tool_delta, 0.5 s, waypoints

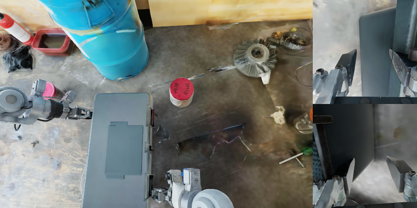R -78 759 -108, -55 84 2, 84 55 -2, 47. L -325 724 170, 53 85 3, 85 -53 -2, 46. Camera 837, -10 95 29, 99 10 0

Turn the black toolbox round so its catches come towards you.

R495471502500499501499 L508533498500499502499
